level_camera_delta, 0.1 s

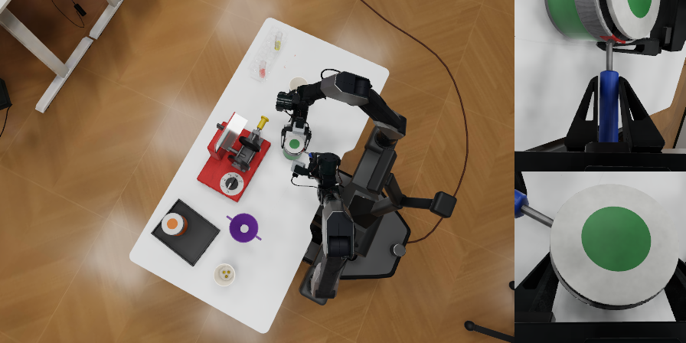R 137 1302 406, -15 54 -83, -99 0 17, 80. L 203 1264 353, -14 69 71, 20 -68 70, 17. Camera 1357, -1 97 23, 100 1 0

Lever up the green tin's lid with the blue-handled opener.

R500500500500500500488 L506510495506501511483
